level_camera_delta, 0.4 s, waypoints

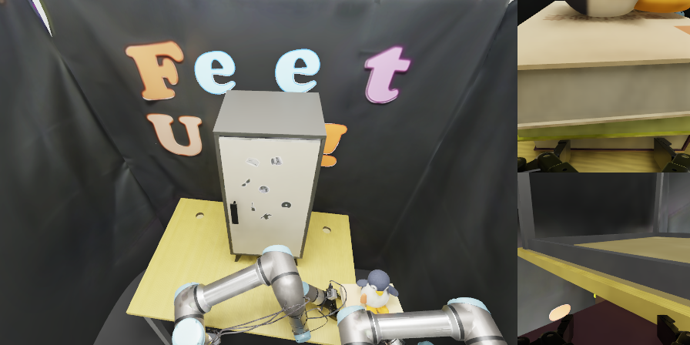R 564 1512 571, -57 -21 79, -81 0 -59, 88. L 431 1484 560, 80 59 -8, -10 0 -100, 88. Camera 1500, 0 68 73, 100 1 0

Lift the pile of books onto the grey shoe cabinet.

R500500500 L518500497500500500499
